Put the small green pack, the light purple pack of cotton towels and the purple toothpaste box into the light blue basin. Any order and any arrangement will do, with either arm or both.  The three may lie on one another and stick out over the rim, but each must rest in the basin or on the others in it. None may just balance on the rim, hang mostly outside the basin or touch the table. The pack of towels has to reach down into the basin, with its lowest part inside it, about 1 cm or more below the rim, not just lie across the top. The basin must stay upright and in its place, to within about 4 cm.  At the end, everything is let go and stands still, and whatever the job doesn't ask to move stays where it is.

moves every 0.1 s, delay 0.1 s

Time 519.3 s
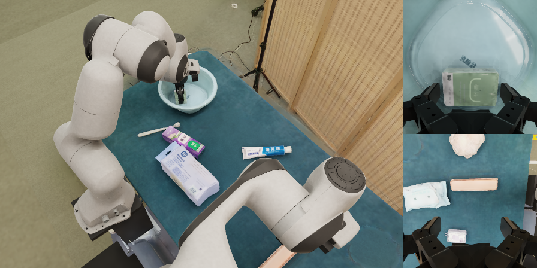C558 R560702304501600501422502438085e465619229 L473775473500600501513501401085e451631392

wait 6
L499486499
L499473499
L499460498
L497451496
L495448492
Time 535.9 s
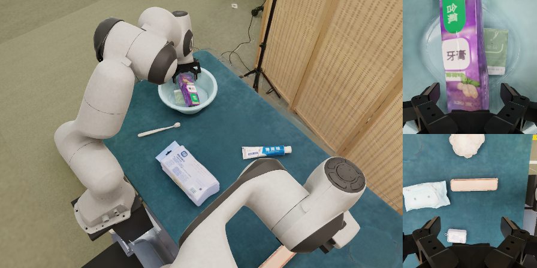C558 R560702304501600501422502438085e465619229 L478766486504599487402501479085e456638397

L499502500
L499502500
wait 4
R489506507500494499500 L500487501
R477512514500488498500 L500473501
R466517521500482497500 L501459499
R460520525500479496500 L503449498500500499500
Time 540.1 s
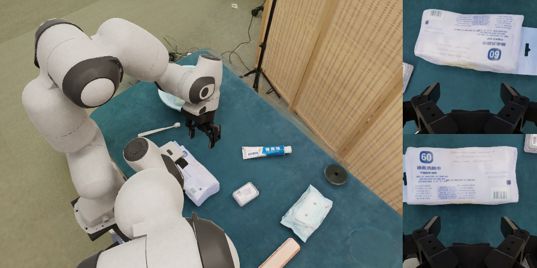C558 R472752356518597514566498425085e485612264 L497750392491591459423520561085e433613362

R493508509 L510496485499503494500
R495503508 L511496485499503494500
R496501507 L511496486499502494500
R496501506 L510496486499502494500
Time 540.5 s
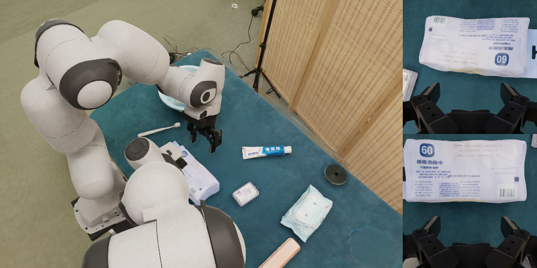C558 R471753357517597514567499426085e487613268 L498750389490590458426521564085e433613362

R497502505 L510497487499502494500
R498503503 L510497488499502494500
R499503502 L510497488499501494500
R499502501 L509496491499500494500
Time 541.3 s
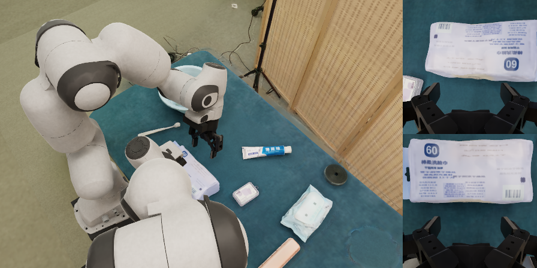C558 R470754359516598514567500426085e488613270 L498750385489590457428523566085e433613361

L508496497500499495500
L506496498500499496500
L503497499500500497500
hold
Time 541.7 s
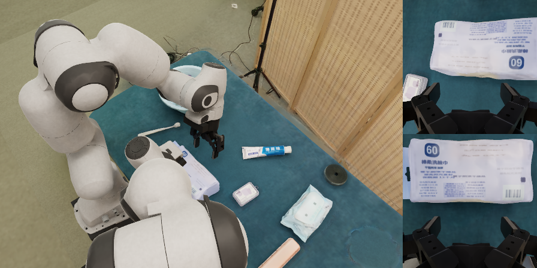C558 R470754359516598514567500426085e488613270 L500749384493590457429526565085e432613360

hold
L499501502
L500501502
L500501502
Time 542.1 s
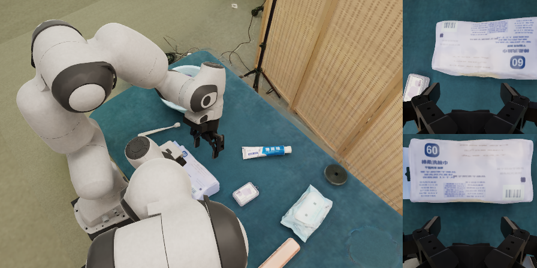C558 R470754359516598514567500426085e488613270 L500749384494590457429527565085e431613360

hold
hold
hold
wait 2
R502510499500500499460 L501514501500500500460
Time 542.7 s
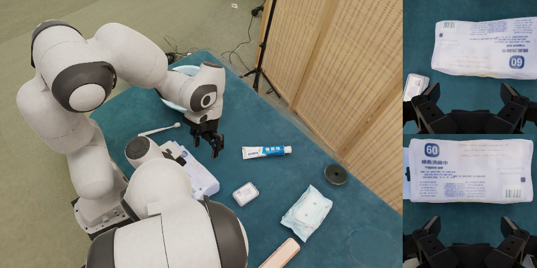C558 R470754359516598514567500426085e488613270 L500749385494590457429527565085e432613360

R502521500500500499460 L501527501500500500460
R502533500500501500460 L500539501500500501460
R501544500498501503460 L499548501500500502460
R501546504497501505460 L498550500500500502460
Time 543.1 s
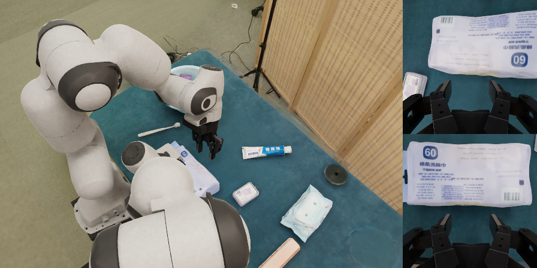C558 R472757358521596518567499426044e490614274 L500755385495590457429527565042e436614362

R501544509496501506460 L498549499500500502460
R502533513496501505466 L495536496500501502472
R503522515497501504481 L491522493500501501487
R504513516498500503495 L490510491
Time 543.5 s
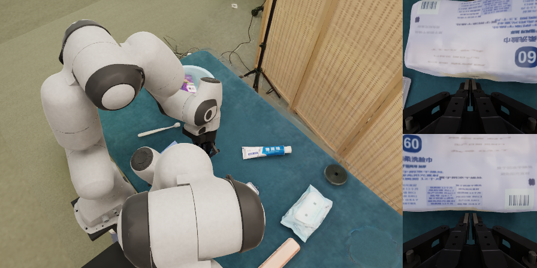C558 R475766360519597516566499425001e496618284 L498768383493590456429526565001e445617365

R506508515 L489502490
R504507511 L491499492
R503506509 L492498492
R503502508 L493493493
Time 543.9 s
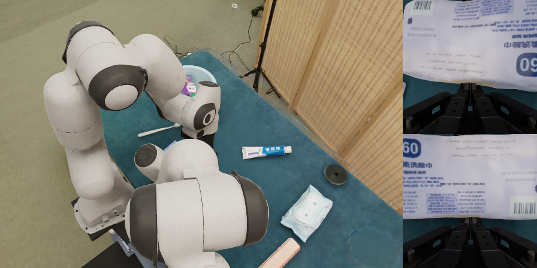C558 R475767361518597516566500425001e497619286 L497768382494590457429526565001e445617365

R503498508 L493489493
R503489508 L494480493
R503479507 L493471493
R504467506 L492460493
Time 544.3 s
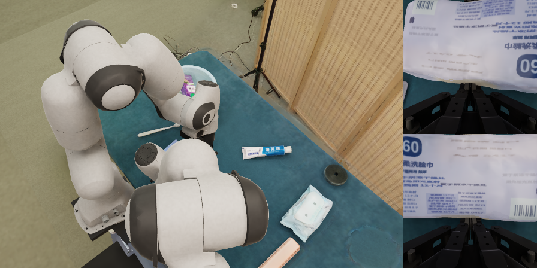C558 R475765362517597515566500425001e497618284 L498766382496590457429527565001e442616364

R506457505 L491452494
R508465501 L489461495
R510476497 L488473495
R510489495 L486486495500500504499
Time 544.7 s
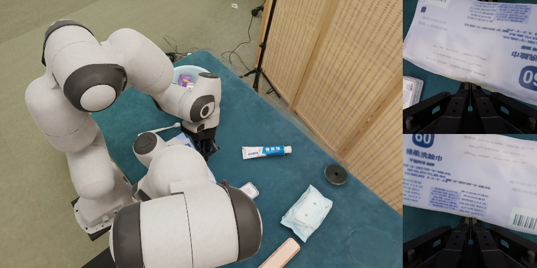C558 R474755365517597516567501425001e493615277 L499755382498590457430529565001e435613361

R509498494 L485495495500500505499
R508501496 L485499496500501505499
R508501498 L486499496500501505499
R507500500 L488498496499501504499
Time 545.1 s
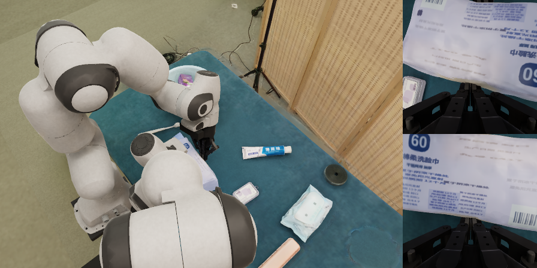C558 R474755363517597515566500425001e491614275 L498755382496591458430527565001e433613360

R506498502 L491497495499500503499
R505497503 L493497494
R504497504 L495498493
R504496505 L496499493
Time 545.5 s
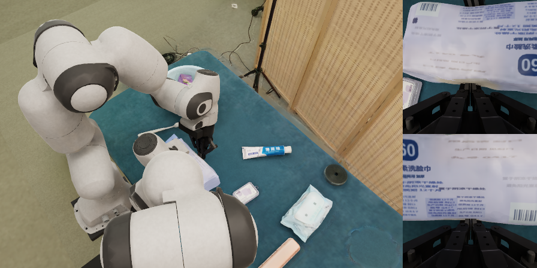C558 R475756362517598514567499426001e491614275 L497754383495591458429526565001e432613360

R503496505 L496500492
R503496505 L496500493
R503496505 L496500493
R503496505 L496500493
R503496505 L496500493
R503496505 L496501493
R503496506 L496501493
R503496506 L496501493
R505483507 L495488492
R506470508 L493475490
R507458511 L494463494
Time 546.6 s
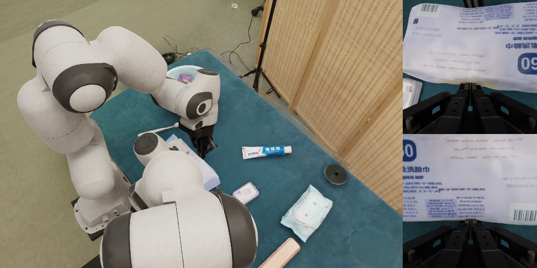C558 R475754362514598512567499425001e489614271 L496751382494591458429525565001e428612359

R508449513503498498499 L494456497499499500499
R508449520504496498499 L493457506498496500499
R507452527504493498499 L491462514498494501499
R506462535504491499499 L489473524498492502499
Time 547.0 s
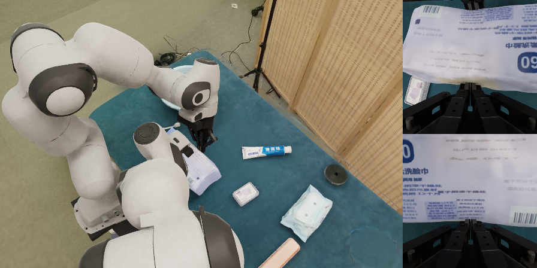C558 R475743364515598513569499428001e485612265 L496740385496591459427526563001e421611356

R505471541503490501499 L489483530498491503499
R505481546503490502499 L490493534498490504499
R505488549502489503499 L490499535498490504499
R503494552502489504499 L492503536498490505499
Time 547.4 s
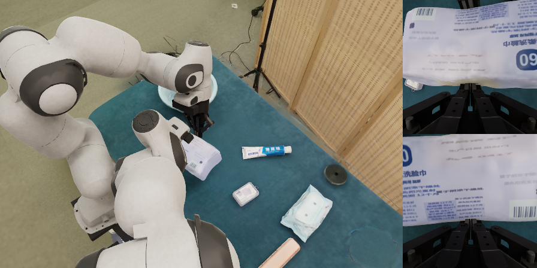C558 R476736372514598517576500435001e485612264 L492734396501591460420525555001e417611356

R503498555501488504499 L493505537497489505499
R504500557501488504499 L495506539497489505499
R504501559501487504499 L496506540497489505499
R504501560502487504499 L497506540498489505499
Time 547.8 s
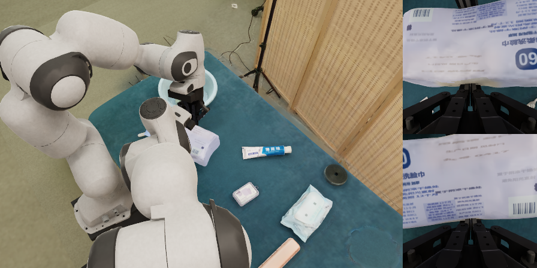C558 R476735382509598518583502445001e490613271 L489734408504592460413523544001e419611359

R503502560502487503499 L497506540498490505499
R503502560503487503499 L497505540498490505499
R502501561503487503499 L497505540497489505499
R501501561503487503499 L497504541497489505499
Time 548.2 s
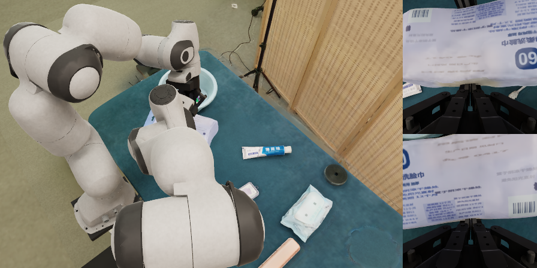C558 R477735393504598519590505456001e496616280 L487734421507592461408521533001e423612363

R501501562503487503499 L498504541497489504499
R500502563503487503499 L499505541497489504499
R500503563503487503499 L500505541497489503499
R500504563503487503499 L501505541497489503499
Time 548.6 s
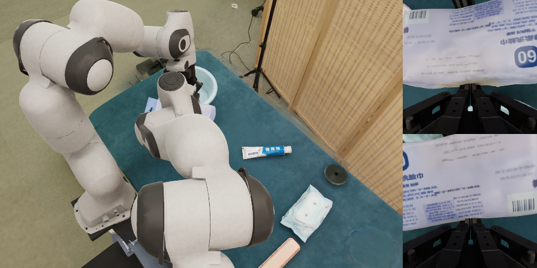C558 R478733406499598520595507469001e502621290 L482733436508593463403517520001e428614368

R500504564503487503499 L502505542497488502499
R500505564503487503499 L503505542497488501499
R499505564503487503499 L505505542497487501499
R498506565503487504499 L506505542497487500499
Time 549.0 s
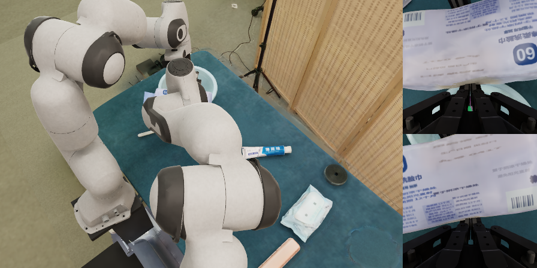C558 R480733417495598520598509480001e506626297 L479733447510593465401514509001e431615373

R496507565503487504499 L507504543497487500499
R493508565503487504499 L508504543498488500499
R490508566503487504499 L508504544498488500499
R487509566503486504499 L509504545498487500499
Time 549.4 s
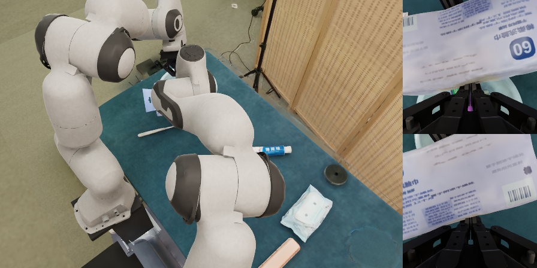C558 R483732429490598519599512493001e510635306 L475733459512593466401511496001e435618379

R486510565503486504499 L510504546498487499499
R485511566503487503499 L511504547498487499499
R485512565503487503499 L511504548499487499499
R484516564502488503499 L512508547499488499499
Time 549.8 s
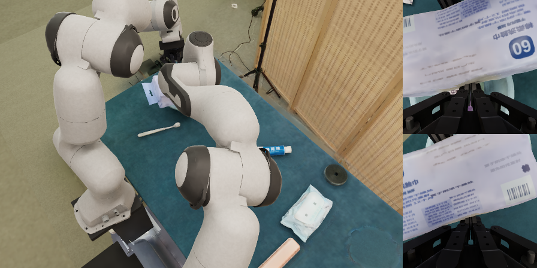C558 R484731443485597518599514508001e512646315 L472732471514594468402509483001e438622386

R484521562502488503499 L513512546499488499499
R485532553502491503499 L515522539499491498499
R485541545502493502499 L517530532499493498499
R485539533502497501499 L519526521499496497499
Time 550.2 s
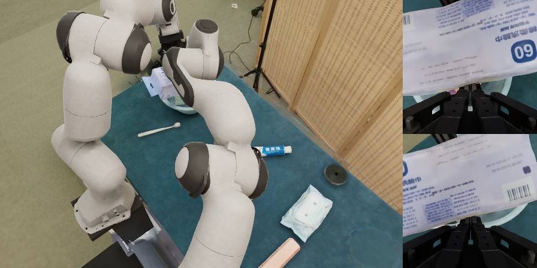C558 R484733454479596516597517519001e510660324 L469735481515594470404507472001e441626392

R485540524 L521528515499497497499
R485537518 L523526511500499496499
R484533514 L524524508501499496499
R483526512503500499499 L524519507501500495499
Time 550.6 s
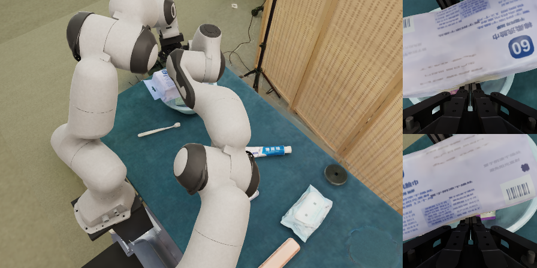C558 R484742457478596515596519520001e508669328 L469743483514594469405504470001e444630396

R483524512503500498499 L524518508501500495499
R483523511503500498499 L524517508501500495499
R483524511503501498499 L524517508501500495499
R482525511503501498499 L523518508502501495499
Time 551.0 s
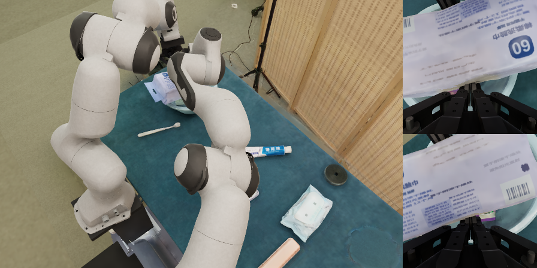C558 R485744457478596515596519520001e508671328 L469745483514594469405504470001e445631397

R482526511503501498499 L523519509502501494499
R482526510503500498499 L523519508502501494499
R482524510503500499499 L522517508501501494499
R481521509503500499499 L522514507501501494499
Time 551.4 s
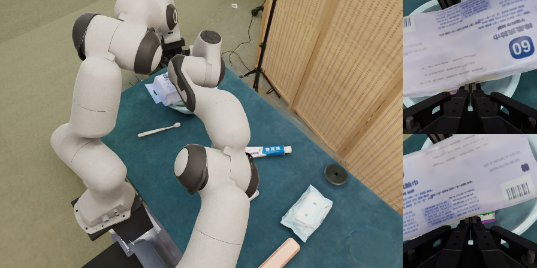C558 R485747457478596515596519520001e508672329 L469748483514594469405504469001e445632398

R481518509503500498499 L522511507501501494499
R482516509503500498499 L523509508502501494499
R482515509503500498499 L523508508502502494499
R482515509503500498499 L523508507502502494499
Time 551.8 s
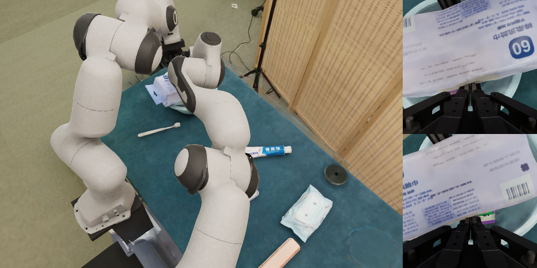C558 R485748458478596516596518521001e508673329 L469749484515594469405505469001e446633399

R482514508 L520508505501501495499
R485511507 L515507501500501497499
R490507507 L511505498
R493507506501503500499 L509504497
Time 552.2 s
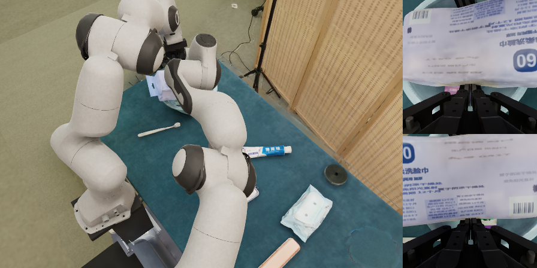C558 R482750458479596516596517523001e507673329 L472750486517594471405508470001e446634400

R493507506501503500499 L509503496
R493506506501503500499 L508503496
R493506506501503500499 L508503496
R493506506501503500499 L508503496
R494506506501503500499 L508503496
R494506506501503500499 L508503496
R494506506501503500499 L508503496
R494506506501503500499 L508503496
R494506506501503500499 L508503496
R494506506501503500499 L507503496
R496506496501503500540 L505503506498500498540
R498506485501503500540 L503503516498500498540
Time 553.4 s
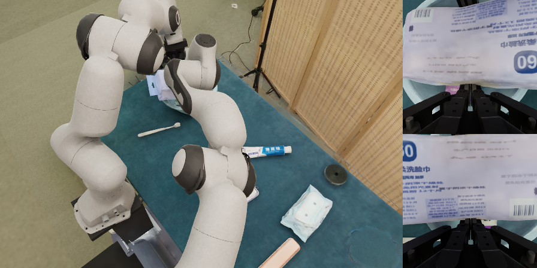C558 R482750458479596517596517523002e507672329 L473750487517594471405508470002e446635401

R500496478501503500540 L502493522498500498540
R502485470500503500540 L500484524498501498540
R504470466497502500540 L499471526499501499540
R504460465496502499540 L497462526501500499540
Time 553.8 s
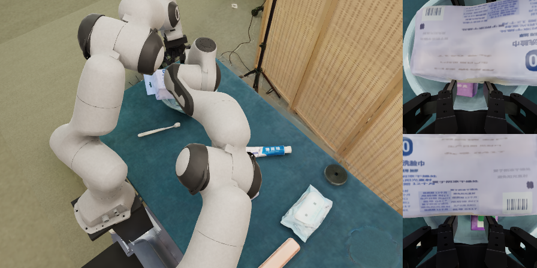C558 R481747457478595522596517523051e510666326 L473746490519593468405509470050e446636403

R505455466495502499534 L496456525502500500535
R504456466495502499522 L494455524502499501523
R502472469494502500510 L493467517501499502511
R502488473494502500500 L492479513501499503500
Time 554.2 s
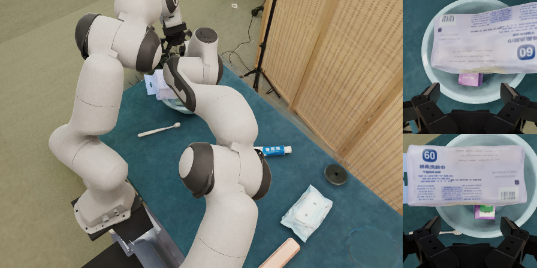C558 R482732453479595523596515523085e512657322 L474734495521592468405512471085e444636403

R501502477493502501500 L491491509501499504500
R500509480493502501500 L491498507502499504500
R500510482494502502500 L491500507502499504500
R500508483494502502500 L491500507502499504500
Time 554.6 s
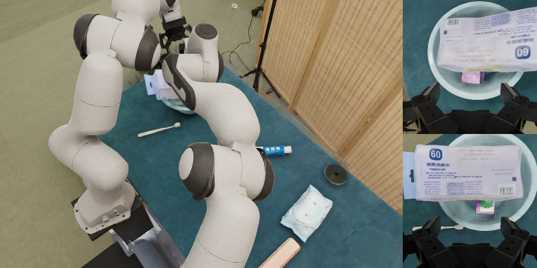C558 R482731451480595522596515523085e513653320 L474732496521592468405512471085e443636404

R501505486495502501500 L492499507502499504500
R501501490497501500500 L494499507502499503500
R500498494 L497500506
R499496497 L499501504
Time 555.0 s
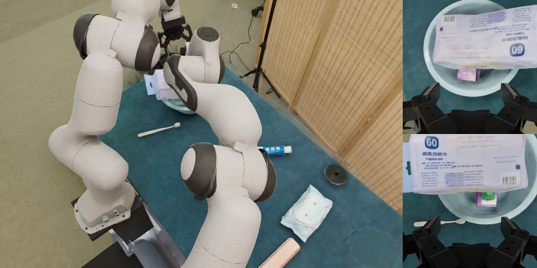C558 R483733448479596518596517521085e514653319 L472732497519593469405509470085e443636404

R499497499 L501502502
L501502501
L501502501
R501502502 L501502500
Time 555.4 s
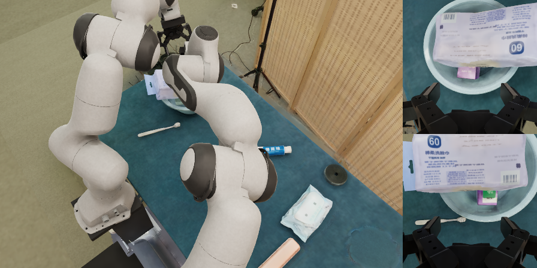C558 R483732447479596518596517521085e514652319 L472732498519594470405509470085e443636404

R501502502 L501502500
R501502502
R500502502
R500502502
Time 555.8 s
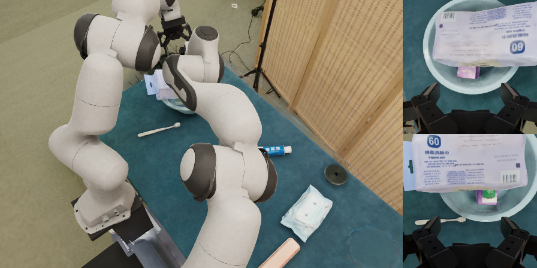C558 R483732447479596518596517521085e514652319 L472732498518594470405509470085e443636404

R500502502
R500502502
R500502502
R500502502
R500501502
R500501502
R500500503
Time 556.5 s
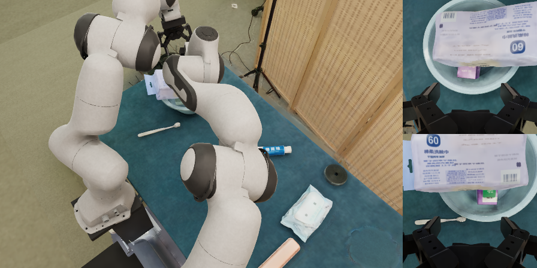C558 R483733447479596518596517521085e514652319 L472732498518594470405509470085e444636404

R500499503
R500499503
R500499503
R500499502
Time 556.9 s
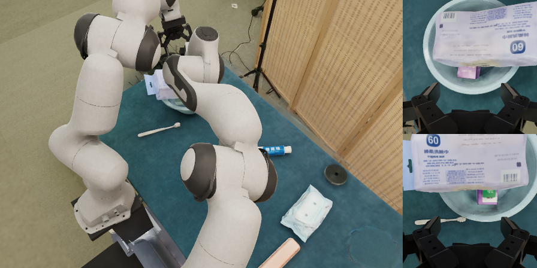C558 R483733447479596518596517520085e514652319 L472732498518594470405509470085e444636404

R500499502
hold
